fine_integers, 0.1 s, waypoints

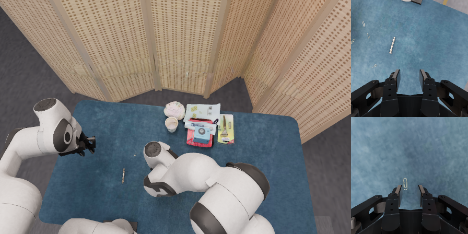R 324 77 51, 0 0 -100, -40 -92 0, 28. L 329 383 278, -17 -8 -98, -34 94 -1, 34. Camera 71 -30 1185, 44 3 -90, 6 -100 0
32354,7663,5137,30736,-6345,-19,2766,32890,38287,27823,5086,-29132,692,3391

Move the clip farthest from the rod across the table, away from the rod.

32643,8505,4144,30821,-5989,-5,2782,32792,39889,27513,3003,-28877,389,2908
